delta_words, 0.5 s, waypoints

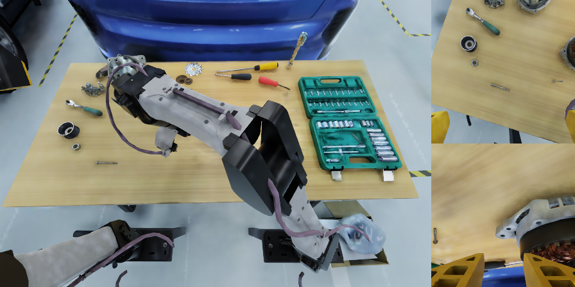R -88 459 281, 25 89 39, -87 3 49, 30. L -347 195 179, -16 88 46, 95 1 31, 94. Camera 557, 0 91 41, 100 0 0

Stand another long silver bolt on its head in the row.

R right 181 down 20 away 48 tipnear 10 cw 23 tipleft 11 open 1
